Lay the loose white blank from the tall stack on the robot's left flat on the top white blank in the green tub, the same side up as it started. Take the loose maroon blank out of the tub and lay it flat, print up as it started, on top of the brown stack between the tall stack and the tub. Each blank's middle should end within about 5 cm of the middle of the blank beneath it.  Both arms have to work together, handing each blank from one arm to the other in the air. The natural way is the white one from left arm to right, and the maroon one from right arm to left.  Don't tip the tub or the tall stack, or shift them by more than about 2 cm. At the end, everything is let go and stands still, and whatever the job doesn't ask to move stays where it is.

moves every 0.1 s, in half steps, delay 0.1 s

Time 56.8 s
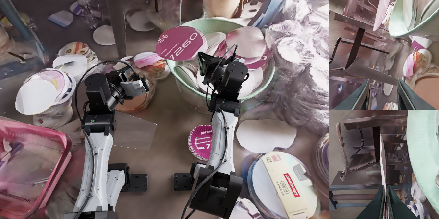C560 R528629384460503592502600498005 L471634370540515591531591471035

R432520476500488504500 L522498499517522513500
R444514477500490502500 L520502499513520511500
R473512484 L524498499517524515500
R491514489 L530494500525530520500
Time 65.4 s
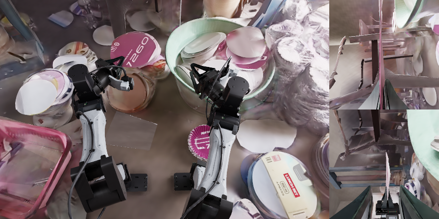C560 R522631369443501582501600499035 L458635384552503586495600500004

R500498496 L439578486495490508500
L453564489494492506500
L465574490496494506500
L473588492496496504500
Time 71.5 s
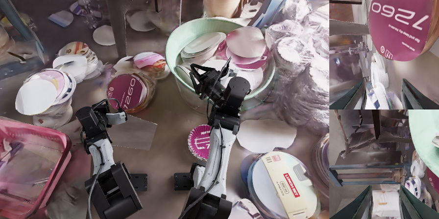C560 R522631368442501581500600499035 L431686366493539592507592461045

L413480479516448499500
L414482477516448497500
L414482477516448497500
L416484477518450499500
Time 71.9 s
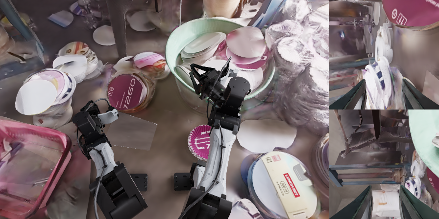C560 R522631368442501581500600499035 L417682363467529590513596474045

L414488477516448497500
L414494475514448495500
L412492473516448497500
L408490472518446499500
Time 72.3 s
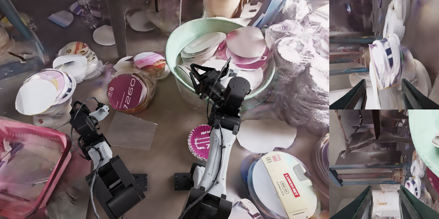C560 R522631368442501581500600499035 L404679360445520581516598487045

L408496474516448497500
L414500477514454497500
L429494484514462499500
L437484494514470501500
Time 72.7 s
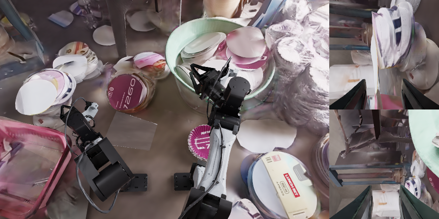C560 R522631368442501581500600499035 L392681356427516567518598496045

L444480501514476503500
L450480503514480503500
L458484505512484501500
L464484506512486501500
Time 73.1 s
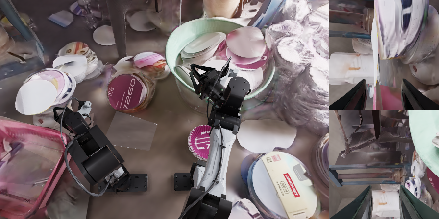C560 R522631368442501581500600499035 L385682355420514559518598501045

L468480508512488503500
L470480508512490503500
L470480506510490503500
L470482508510490503500
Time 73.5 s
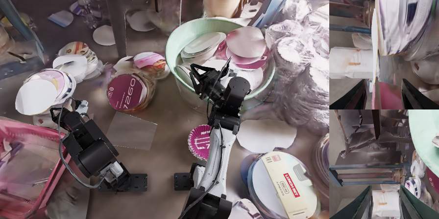C560 R522631368442501581500600499035 L382682355418513555517598503045

L475480510510492503500
L481480509510494503500
L487478509508496503500
L489478509508498503500
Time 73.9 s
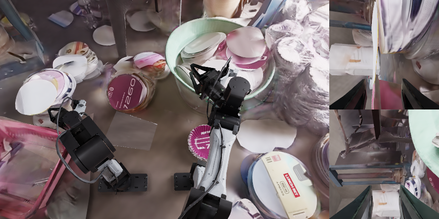C560 R522631368442501581500600499035 L380682355416512553517599505045

L489480511508500501500
L491480511508500501500
L493484508506500502500
L496494506
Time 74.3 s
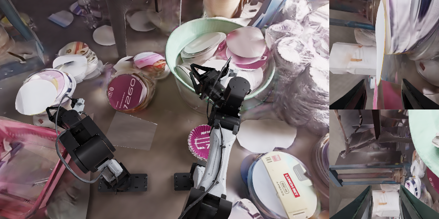C560 R522631368442501581500600499035 L379680355415509552516598508045

L498498504
hold
hold
hold
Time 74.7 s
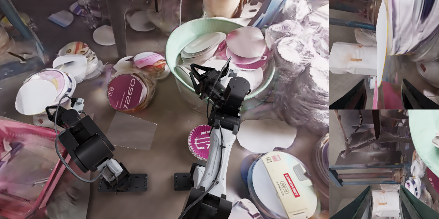C560 R522631368442501581500600499035 L379680356415509552516598508045

L490496507498500504500
L479494513497500508500
L475496516493500508500
L477500513491502509500
L481500511491502509500
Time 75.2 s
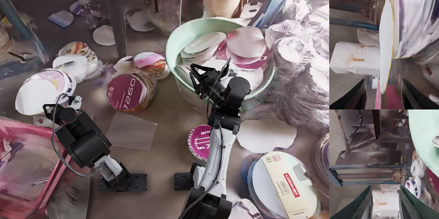C560 R522631368442501581500600499035 L375679358415506552513599509045

L485502511490502507500
L487502513490504507500
L489500513492504506500
L491500511492504506500
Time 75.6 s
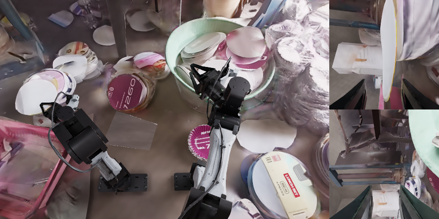C560 R522631368442501581500600499035 L372678359414505551509599506045

L493500510492504506500
L495502508494504504500
L498504506494504502500
L500504504494504502495
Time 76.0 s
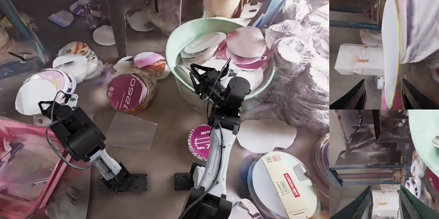C560 R522631368442501581500600499035 L371678360414504551507600505045

L502502504496504502495
L502502502496504502494
L502504502496504500494
L502504502496502500494
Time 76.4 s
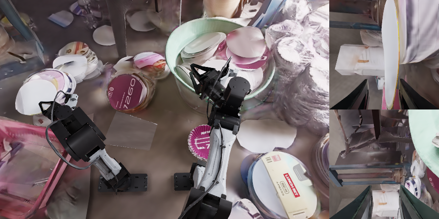C560 R522631368442501581500600499035 L371678360414504552507600504036

L502504502496502500494
L502504502498500500494
L500504500498500500494
L500504500498500498494
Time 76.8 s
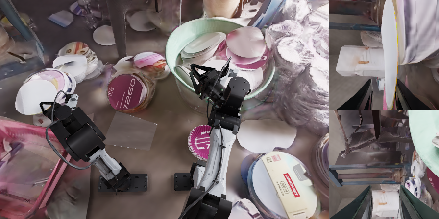C560 R522631368442501581500600499035 L371678361415504552506600503028

L500502500500500498494
L500500500500500500494
L500498500502500500494
L500498500502500500494
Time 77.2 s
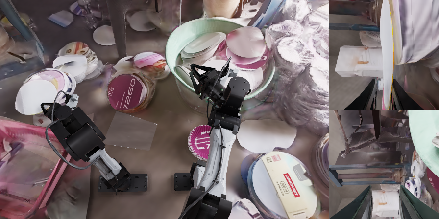C560 R522631368442501581500600499035 L371679361415505552507600502019

L500498500502500500494
L500498500502500500494
L500498500502500500495
L500498500500500500495
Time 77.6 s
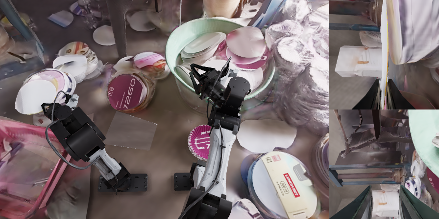C560 R522631368442501581500600499035 L371679361415505552507600502009

L500498500500500500495
L500498500500500500495
hold
hold
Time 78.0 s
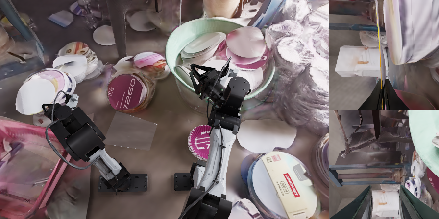C560 R522631368442501581500600499035 L371679361415505552507600502004

hold
L500498500502500500507
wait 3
L504474500
L506450500
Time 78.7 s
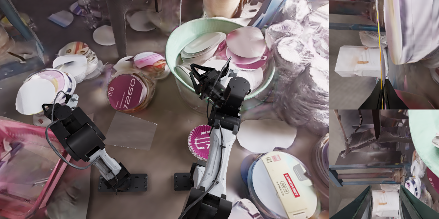C560 R522631368442501581500600499035 L371679361415505552507600502004

L534414506502510504500
L561388514504522506500
L578392523506530508500
L584410533509536509500
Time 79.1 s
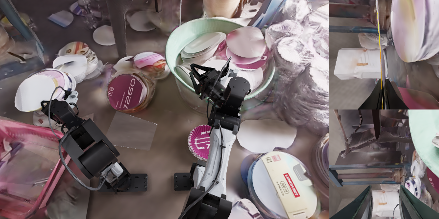C560 R522631368442501581500600499035 L377665360418507558509600501004

L584440537504538506500
L562468530500530504500
L564466528500530504500
L572464528500532504500
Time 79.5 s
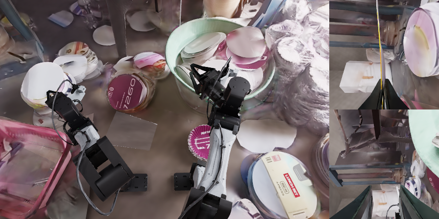C560 R522631368442501581500600499035 L387658364428505570508600501004

L584450531502536506500
L564454526502528508500
L564456526502528506500
L572460526500532506500
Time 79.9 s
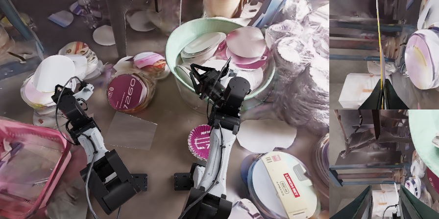C560 R522631368442501581500600499035 L397653368439504579508600501004

L586452527500536506500
L563456520502528508500
L565458520502528508500
L573466521500532506500
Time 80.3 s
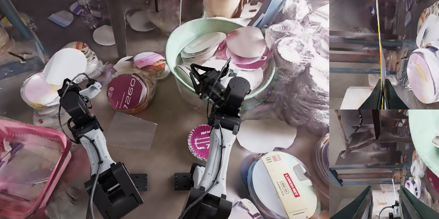C560 R522631368442501581500600499035 L406648370451503587507600501004

L588460525500536506500
L592454522502538508500
L594458522502540508500
L591464518502538506500
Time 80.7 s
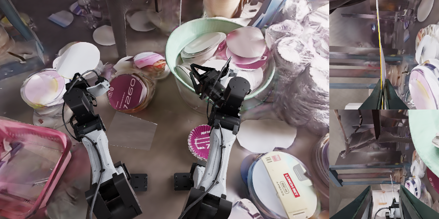C560 R522631368442501581500600499035 L419643374467503594507600499004

L593468518502540506500
L595468516502540506500
L589472514502538506500
L593474512502540506500
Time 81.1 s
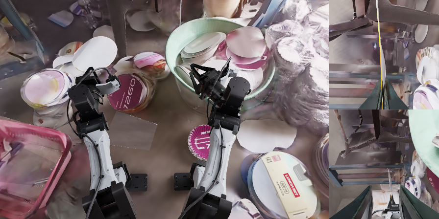C560 R522631368442501581500600499035 L434638377488502599506600499004

L595478510502540506500
L589480508502538506500
L591482508500538506500
L595484508500540506500
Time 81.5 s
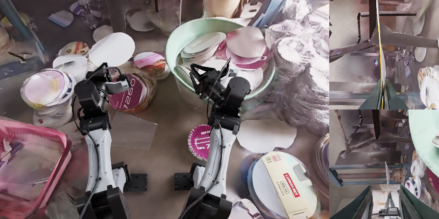C560 R522631368442501581500600499035 L447635379508501600505600499004

L587490509500538506500
L587494511500538506500
L591496510500540506500
L587492509500538506500
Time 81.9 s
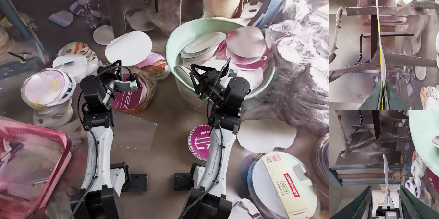C560 R522631368442501581500600499035 L461634380528501596503600498004

L589490506502538506500
L588488504504538506500
L584490505504536506500
L558492502502526506500
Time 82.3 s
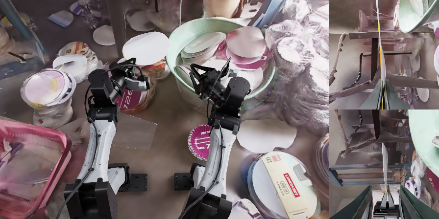C560 R522631368442501581500600499035 L474632382546502589502600497004

L550492503504522504500
L546492503504520504500
L548496503502520504500
L542496501502518504500
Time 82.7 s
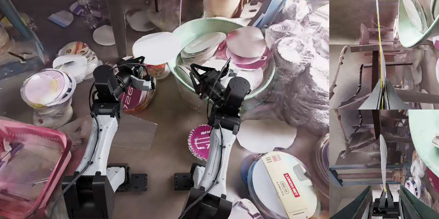C560 R522631368442501581500600499035 L480632382554502584501600497004

L538494502504514504500
L532496502504512504500
L530496502504512504500
L528494502502512504500
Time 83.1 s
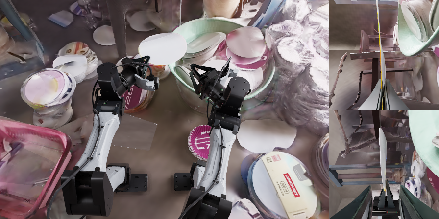C560 R522631368442501581500600499035 L484631382558502581501600497004

L530494502502512504500
L526496500504510504500
L520502501502508504500
L516502501502506504500
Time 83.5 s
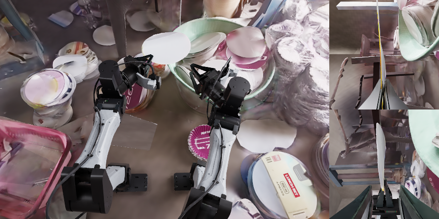C560 R522631368442501581500600499035 L486630383562501579501600498004

L514502501
L512500501
L512500501
L508498501
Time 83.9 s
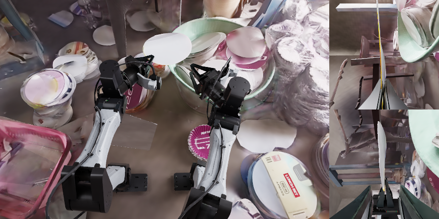C560 R522631368442501581500600499035 L487631383563502578500600498004

L506498500
hold
hold
hold
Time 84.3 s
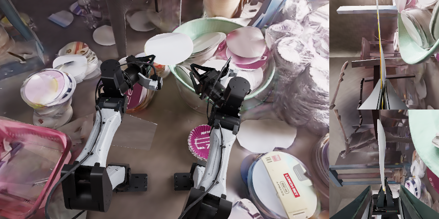C560 R522631368442501581500600499035 L488631383564501577499600499004

hold
R485498523498500498500
R473496544496500496500
R467488554
R479480545502504494500
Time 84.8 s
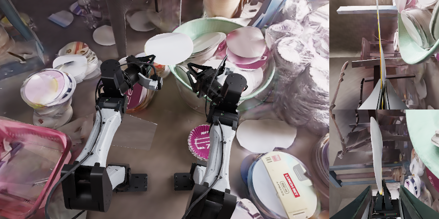C560 R518633373440505580499600493035 L488631383564501577499600499004

R484472537506506494500
R486472533506506494500
R484476529506504494500
R488478525506504494500
